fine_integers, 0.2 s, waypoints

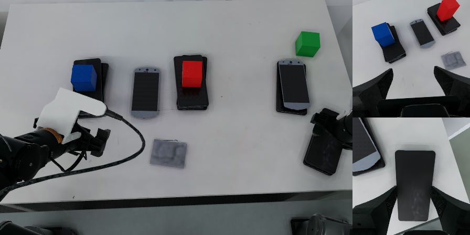R 225 -376 34, 13 -6 -99, -47 -88 -1, 73. L 230 196 118, 52 -21 -83, -38 -93 0, 93. Camera -13 11 728, 40 -2 -92, -2 -100 1
22532,-37617,3361,30139,-7503,2140,7270,22992,19571,11766,28480,-5596,8778,9278

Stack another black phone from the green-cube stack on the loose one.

22626,-37805,2394,30126,-7422,1936,6794,23000,19569,11770,28480,-5606,8789,9380
